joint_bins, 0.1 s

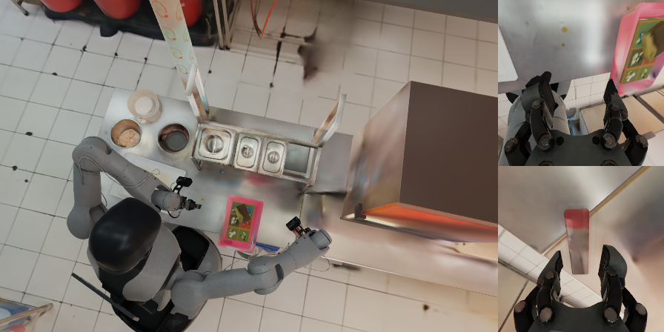R joints -149 45 92 -49 -39 -56 -23, 439 -560 38, 5 13 -99, 94 -33 0, 56. L joints 134 72 -152 -129 -139 34 31, 268 -15 166, 20 -24 -95, 33 -90 30, 73. Camera 269 -334 1607, 21 13 -97, 54 -84 0

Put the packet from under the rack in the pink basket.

123 128 129 130 124 131 123 117 128 128 128 128 128 128 128 157
